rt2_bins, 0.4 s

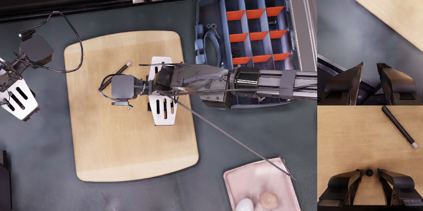R 167 19 31, 4 30 -95, 100 -9 2, 27. L 194 292 123, 0 0 -100, -82 -57 0, 21. Camera 14 24 888, 15 -2 -99, -14 -99 0

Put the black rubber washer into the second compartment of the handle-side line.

0 128 128 128 128 128 128 216 128 128 128 128 128 128 151
